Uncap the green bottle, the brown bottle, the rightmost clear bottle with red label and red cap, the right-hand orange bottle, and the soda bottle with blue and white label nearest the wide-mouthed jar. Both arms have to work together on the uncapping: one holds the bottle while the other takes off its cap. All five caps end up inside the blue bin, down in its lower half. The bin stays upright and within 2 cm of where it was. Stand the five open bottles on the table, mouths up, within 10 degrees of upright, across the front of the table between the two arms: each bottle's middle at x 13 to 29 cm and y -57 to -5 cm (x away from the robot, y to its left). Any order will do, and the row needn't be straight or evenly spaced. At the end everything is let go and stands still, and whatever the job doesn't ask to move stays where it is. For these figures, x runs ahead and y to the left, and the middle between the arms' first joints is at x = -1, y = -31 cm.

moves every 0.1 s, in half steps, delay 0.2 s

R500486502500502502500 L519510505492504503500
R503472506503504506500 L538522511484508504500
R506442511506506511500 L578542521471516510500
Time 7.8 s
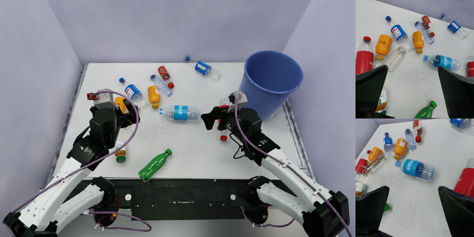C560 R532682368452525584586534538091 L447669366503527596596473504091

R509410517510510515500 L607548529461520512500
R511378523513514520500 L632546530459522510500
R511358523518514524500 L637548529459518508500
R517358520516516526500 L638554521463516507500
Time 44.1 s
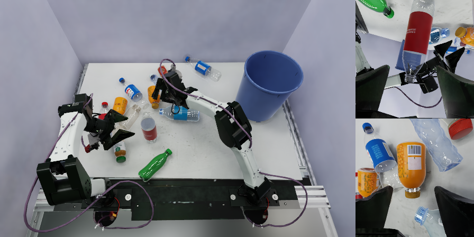C560 R474721415455562564586551511079 L449691356562577513459518589085

R459482522506496511500
R463480522506496511500
R470482516505496509500
R472484514505496507500
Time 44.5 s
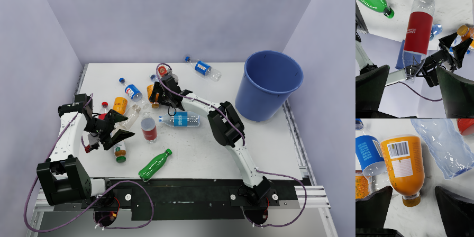C560 R470726417454562563585552511079 L449691356562577513459518589085

R473490512503496506500
R475494510503496506500
R477500507
R482500505
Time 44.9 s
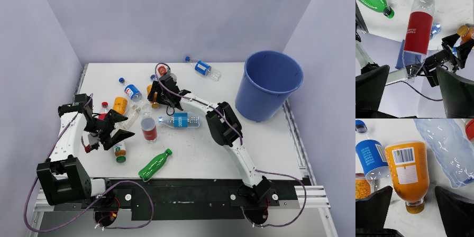C560 R468726419452560565584553512079 L449691356562577513459518589085

R484500502
R488502500
R492502499
R492502497
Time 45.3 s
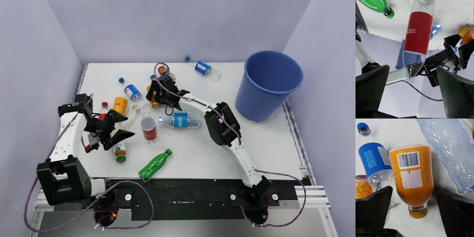C560 R466726420452558565583554513079 L449691356562577513459518589085

R492502497
R493502497
R493502497
R493502497
R493502497
R493502497
R493502497
R495502497
R497502494
R499502494
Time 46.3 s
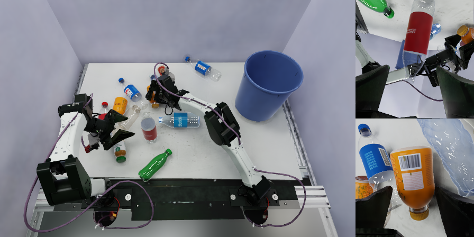C560 R465726421451558566583554514079 L449691356562577513459518589085

R499502494
R499502494
R499502494
R499502494
R499502494
R499502494
R499502494
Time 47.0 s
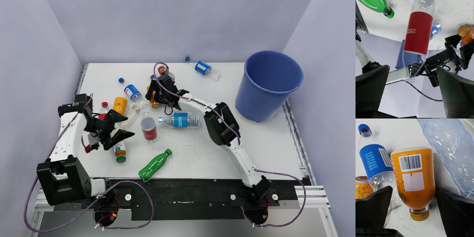C560 R465726421451558565583554513079 L449691356562577513459518589085

R501502496
R499502496
R501502496
R499502496
R502504498502496498494
R502508500503492495494
R502510500507488495495
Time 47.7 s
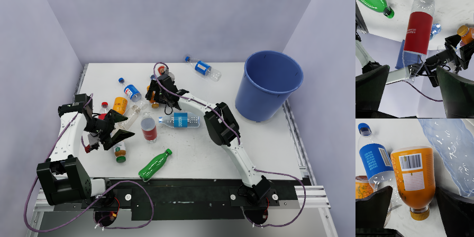C560 R465726420451558565583554514078 L449691356562577513459518589085

R503510504511486492500
R503508504509488495500
R503508506510492497500
R505508507508494497500
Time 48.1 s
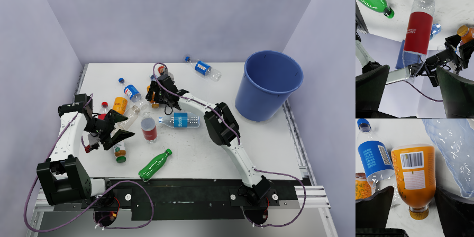C560 R465726420449559563583552518073 L449691356562577513459518589085

R505508507506496499500
R507508507
R507508509
R507508509
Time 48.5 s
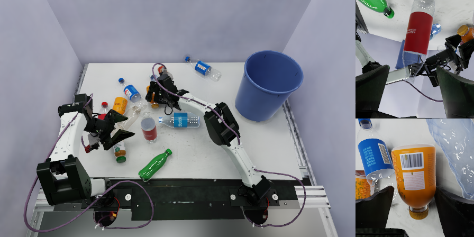C560 R465726419448558563583552520073 L449691356562577513459518589085

R507508509
R507508509
R507508509
R509508509
R509508505
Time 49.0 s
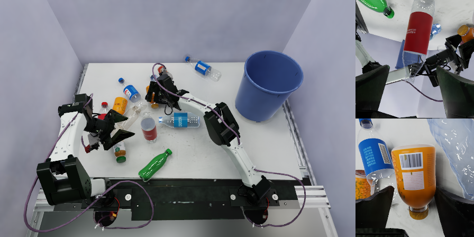C560 R464726420448558563583552522073 L449691356562577513459518589085

R506508501
R506508499
R508508499
R508508499
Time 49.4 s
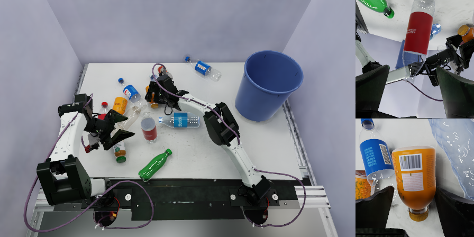C560 R464726420447557563582552523073 L449691356562577513459518589085

R508508499
R508508499
R508508499
R508508499
R508508497
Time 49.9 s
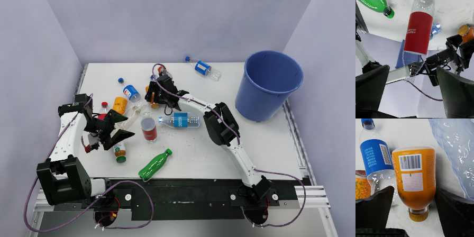C560 R464726420447556563582552523073 L449691356562577513458518589085

R508508497497502496460
R508508497497502496460
R506506499497502496460
R508506499497502496460
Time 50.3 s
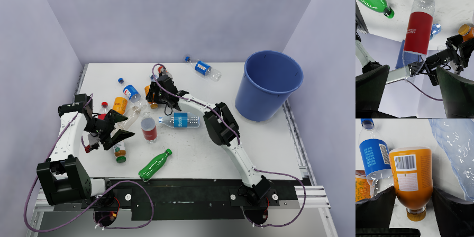C560 R464727420447556563582552523062 L449691356562577513459518589085

R508506499497502496460
R508506499
R508506499
R508506499
